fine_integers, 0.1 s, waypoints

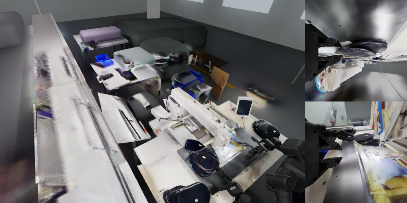R 275 -51 109, 16 77 -62, -14 -60 -79, 29. L 355 261 69, 93 -28 -25, 24 -7 97, 33. Camera 65 1183 1529, 66 -40 -64, -52 -85 0
27511,-5133,10949,-22235,2428,-1098,2912,35456,26128,6857,15410,11400,8877,3269

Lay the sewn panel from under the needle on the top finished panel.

27484,-5103,10895,-22238,2422,-1108,3001,32064,28140,7109,14883,12136,9703,3386
